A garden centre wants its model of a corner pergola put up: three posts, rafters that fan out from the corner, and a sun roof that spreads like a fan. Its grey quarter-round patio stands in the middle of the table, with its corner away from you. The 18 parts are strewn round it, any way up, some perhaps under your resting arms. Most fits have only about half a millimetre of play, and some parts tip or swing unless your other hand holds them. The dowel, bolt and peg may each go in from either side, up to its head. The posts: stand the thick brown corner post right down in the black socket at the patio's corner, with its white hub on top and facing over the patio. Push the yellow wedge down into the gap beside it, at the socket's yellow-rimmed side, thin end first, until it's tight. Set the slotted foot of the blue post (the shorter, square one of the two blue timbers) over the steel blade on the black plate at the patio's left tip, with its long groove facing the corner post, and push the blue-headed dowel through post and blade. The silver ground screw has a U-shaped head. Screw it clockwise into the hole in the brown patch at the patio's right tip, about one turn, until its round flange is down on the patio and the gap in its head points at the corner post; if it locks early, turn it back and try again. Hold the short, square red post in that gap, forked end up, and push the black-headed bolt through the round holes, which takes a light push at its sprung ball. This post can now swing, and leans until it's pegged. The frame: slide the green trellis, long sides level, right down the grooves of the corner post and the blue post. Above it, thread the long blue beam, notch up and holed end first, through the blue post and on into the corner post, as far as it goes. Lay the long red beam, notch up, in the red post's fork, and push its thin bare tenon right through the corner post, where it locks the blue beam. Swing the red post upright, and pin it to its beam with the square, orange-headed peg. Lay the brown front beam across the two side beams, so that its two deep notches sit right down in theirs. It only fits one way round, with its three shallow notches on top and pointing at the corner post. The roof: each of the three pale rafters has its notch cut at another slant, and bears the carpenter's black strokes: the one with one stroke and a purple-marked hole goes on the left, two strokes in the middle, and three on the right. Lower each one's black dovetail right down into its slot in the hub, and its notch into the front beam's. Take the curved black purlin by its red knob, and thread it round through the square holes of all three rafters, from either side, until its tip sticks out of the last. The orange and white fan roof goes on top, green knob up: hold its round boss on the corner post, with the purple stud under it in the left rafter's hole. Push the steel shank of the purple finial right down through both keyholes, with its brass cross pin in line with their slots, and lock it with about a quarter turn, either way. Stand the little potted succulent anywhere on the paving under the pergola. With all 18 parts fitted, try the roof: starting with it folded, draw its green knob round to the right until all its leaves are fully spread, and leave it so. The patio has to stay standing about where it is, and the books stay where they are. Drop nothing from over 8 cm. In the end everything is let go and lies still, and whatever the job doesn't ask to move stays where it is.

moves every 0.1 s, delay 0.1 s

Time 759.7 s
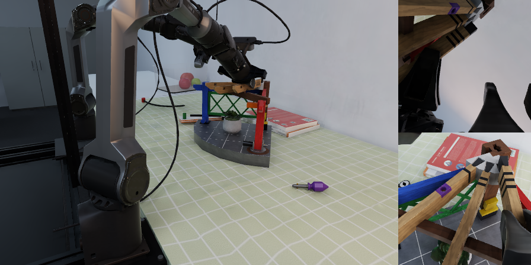C520 R539540456551557564579499439009 L532513472591536482539433563028

R500502500
hold
hold
hold
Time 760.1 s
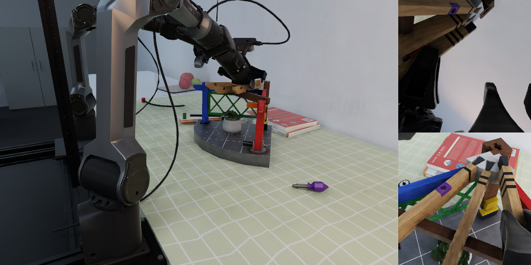C520 R539540456551557564579499439009 L532513472591536482539433563028

R500502500500501500492
R500504501
R500505500
R500505500
R500505500
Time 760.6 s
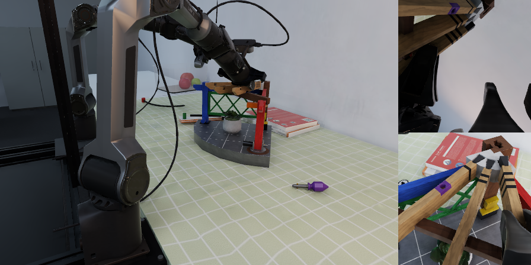C520 R539541456551557564578499438009 L532513472591536482539433563028

R500505500
R500505500
R500505500
R500505500
